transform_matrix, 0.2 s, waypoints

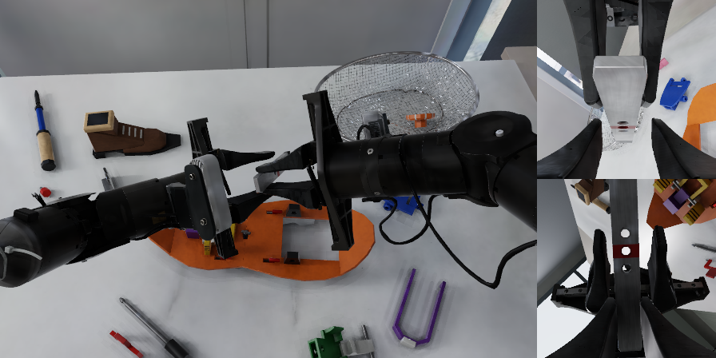R 360 -20 233, 26 84 -49, -71 -18 -68, 18. L 391 -13 196, 43 -88 -20, -69 -17 -71, 38. Camera 83 -6 643, 56 -2 -83, -3 -100 0
right matrix: 0.658 -0.707 0.258 0.360 -0.520 -0.179 0.835 -0.020 -0.544 -0.684 -0.486 0.233; gripper: 0.018
left matrix: -0.588 -0.687 0.428 0.391 -0.438 -0.174 -0.882 -0.013 0.680 -0.706 -0.199 0.196; gripper: 0.038

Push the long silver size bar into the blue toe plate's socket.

right matrix: 0.660 -0.706 0.258 0.360 -0.516 -0.176 0.838 -0.020 -0.546 -0.686 -0.480 0.233; gripper: 0.000
left matrix: -0.579 -0.685 0.443 0.399 -0.455 -0.179 -0.872 -0.020 0.677 -0.706 -0.208 0.194; gripper: 0.037
